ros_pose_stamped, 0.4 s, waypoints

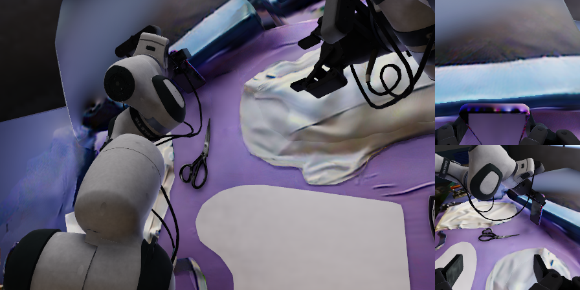R 623 -95 312, 10 89 -44, 97 -18 -13, 89. L 828 292 160, 62 20 -76, 30 -95 0, 74. Camera 262 -246 893, 34 45 -83, 1 -88 -47
right_pose: {position: {x: 0.6233, y: -0.0953, z: 0.3119}, orientation: {x: -0.673, y: -0.515, z: -0.368, w: 0.381}}
right_gripper: {position: 0.0892}
left_pose: {position: {x: 0.8277, y: 0.2921, z: 0.1599}, orientation: {x: -0.927, y: -0.145, z: -0.342, w: 0.052}}
left_gripper: {position: 0.0736}

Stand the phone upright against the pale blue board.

right_pose: {position: {x: 0.6232, y: -0.0953, z: 0.3117}, orientation: {x: -0.673, y: -0.515, z: -0.369, w: 0.381}}
left_pose: {position: {x: 0.8427, y: 0.3016, z: 0.1568}, orientation: {x: -0.919, y: -0.185, z: -0.337, w: 0.083}}
left_gripper: {position: 0.0331}
